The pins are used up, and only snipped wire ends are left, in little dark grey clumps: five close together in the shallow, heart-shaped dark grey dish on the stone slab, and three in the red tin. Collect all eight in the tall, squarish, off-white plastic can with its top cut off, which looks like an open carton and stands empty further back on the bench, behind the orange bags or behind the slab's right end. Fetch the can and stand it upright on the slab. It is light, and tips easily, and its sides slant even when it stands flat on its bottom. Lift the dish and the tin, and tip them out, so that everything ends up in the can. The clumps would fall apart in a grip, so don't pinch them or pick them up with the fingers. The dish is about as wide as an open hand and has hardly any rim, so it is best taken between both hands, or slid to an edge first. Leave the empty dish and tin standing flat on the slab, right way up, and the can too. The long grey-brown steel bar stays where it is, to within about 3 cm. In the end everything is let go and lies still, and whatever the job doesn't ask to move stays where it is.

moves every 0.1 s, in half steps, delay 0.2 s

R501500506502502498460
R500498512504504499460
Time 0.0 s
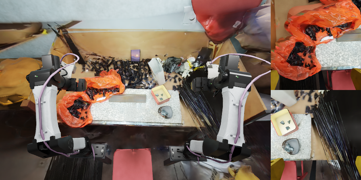C558 R587654355501589545600499500095 L419654356503589545600499495094

R488502531507504495466
R474506545509504495486
R454514561509500493492
R449518568509500493500
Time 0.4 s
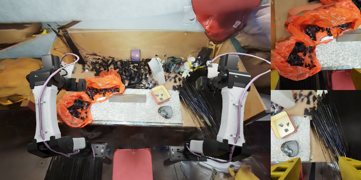C558 R587653357503588547600497499046 L419654356503589545600499495094

R449518568509500493500
R449520566509500493500
R447520566509500493500
R443522565507498493500
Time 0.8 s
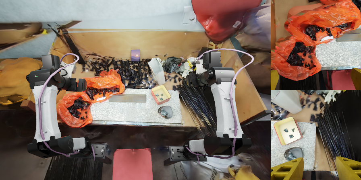C558 R577657367503587549600494504042 L419654356503589545600499495094

R461514549507500495500
R461512549507500495500
R457508553509500493500
R442512561509496493500
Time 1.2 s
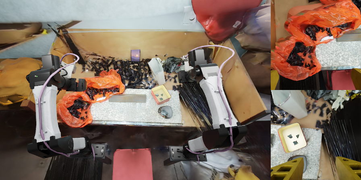C558 R568661375504586550599490508042 L419654356503589545600499495094

R455506549509498495500
R457498551511498495500
R455494555511498495500
R439498567513494494500
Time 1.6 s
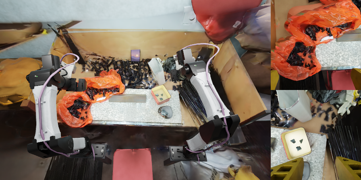C558 R560666382506586550598487512042 L419654356503589545600499495094

R432510570511494493500
R435514568509494493500
R436508570511494493500
R457496551511498495500
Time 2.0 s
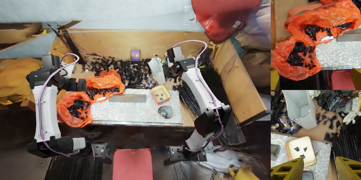C558 R551669390506585552597483517042 L419654356503589545600499495094

R459498551511498495500
R455502553511496493500
R443508565513494494500
R453510550509494493500
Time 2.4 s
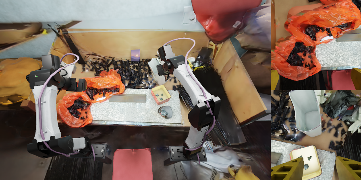C558 R544672398507584555596479520042 L419654356503589545600499495094

R455518549509494493500
R459518553511492493500
R454518561513492494500
R459516551511492493500
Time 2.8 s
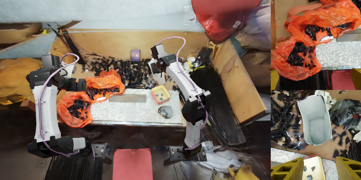C558 R536676406507582557595476522042 L419654356503589545600499495094

R464518542509494495500
R473514535509494495500
R476510533509496495500
R478510529508496497500
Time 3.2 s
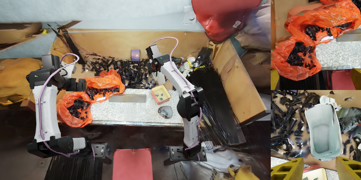C558 R531682412507581558593474525042 L419654356503589545600499495094

R479510525506496497500
R481506520506496497500
R486506518504498497500
R486508516
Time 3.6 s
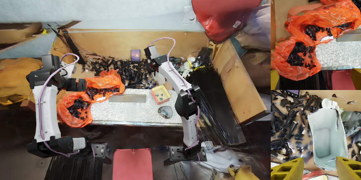C558 R529685415507580560592472527042 L419654356503589545600499495094

R488510515
R488512513503498496500
R489508509
R489508507
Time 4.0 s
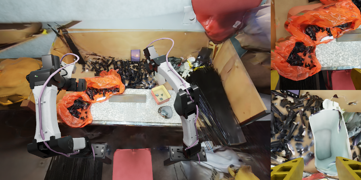C558 R528686417507580560592471527042 L419654356503589545600499495094

R489504507
R491502507
R491500507
R491498507
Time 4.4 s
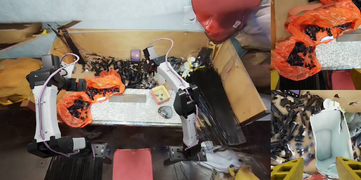C558 R528687417507580560592471527042 L419654356503589545600499495094

R493498505
R496498503
hold
hold
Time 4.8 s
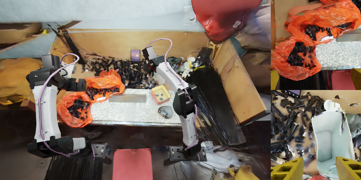C558 R527688418508579560591470528042 L419654356503589545600499495094

hold
hold
hold
hold
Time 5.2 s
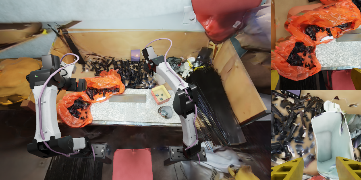C558 R527687418508579561591470528042 L419654356503589545600499495094

R498500502
R497500504502500502500
R497506510504498503500
R498514512
R500532518502496502500
R503550521500496502500
R508568519
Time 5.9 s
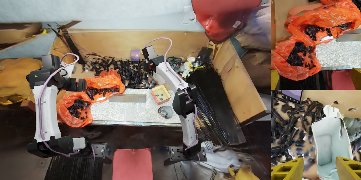C558 R526686420507577564591470527042 L419654356503589545600499495094

R510572515494496499500
R512562514
R511550511
R509540507
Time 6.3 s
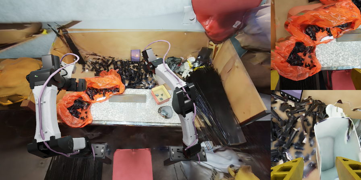C558 R526694423506577564591469528042 L419654356503589545600499495094

R510536503
R510536501494498501500
R510536501494500501500
R510538499492500501500
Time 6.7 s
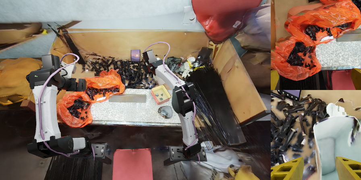C558 R527697424506576564591469529042 L419654356503589545600499495094

R510536497492500501500
R509530495492500501500
R509524495494500501500
R507522495494500501500
